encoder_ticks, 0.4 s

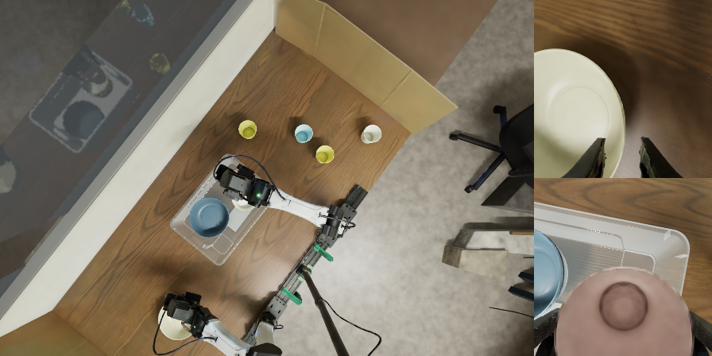R joints 16 109 109 -61 3 4, 458 -133 246, 48 8 -88, 17 -98 0, 77. L joints 14 86 54 -29 -13 3, 330 383 122, 38 35 -85, 33 -92 -23, 25. Camera 307 -146 1443, 5 -6 -100, -79 -61 0
2236,3286,3292,1355,2086,2092,77,2209,3022,2660,1720,1900,2077,25

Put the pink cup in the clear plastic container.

2262,3374,3329,1399,2098,2115,66,2225,3035,2643,1755,1906,2091,25
